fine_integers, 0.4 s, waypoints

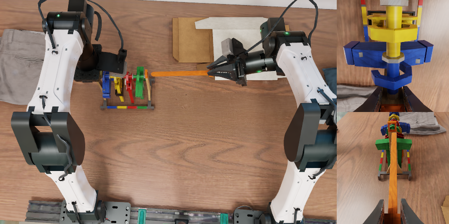R 403 -58 187, -8 92 -37, 100 8 -3, 16. L 378 271 162, -1 1 -100, -100 -6 1, 18. Camera 48 39 921, 29 2 -96, 6 -100 0
40335,-5834,18729,-14288,-15054,-9286,1646,37806,27065,16206,22895,-21496,-306,1849

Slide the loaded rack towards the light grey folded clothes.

39762,-5996,19987,-14441,-15253,-9363,0,37725,27033,16206,22917,-21367,-384,0
